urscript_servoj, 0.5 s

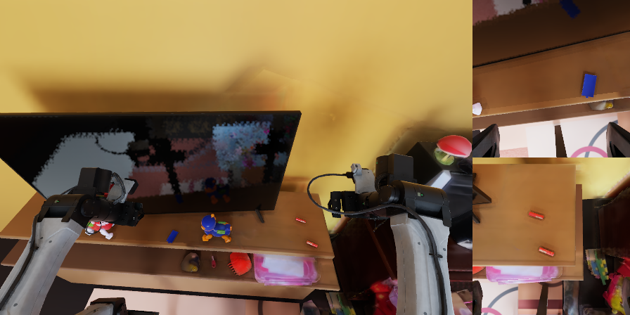R joints -12 78 99 -83 -6 -12, 281 -351 318, 49 1 -87, 3 -100 0, 98. L joints 5 66 70 -66 5 10, 265 319 231, 47 -4 -88, -10 -99 -1, 77. Camera -57 -34 836, 70 3 -71, 6 -100 2
servoj([-0.2044, 1.3541, 1.7321, -1.4527, -0.1077, -0.2054]) # right
rq_move(0) # right
servoj([0.0861, 1.1556, 1.2220, -1.1569, 0.0822, 0.1705]) # left
rq_move(55) # left

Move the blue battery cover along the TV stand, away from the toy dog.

servoj([-0.0834, 1.0783, 0.8727, -0.8693, 0.0569, 0.1163]) # left
rq_move(93) # left
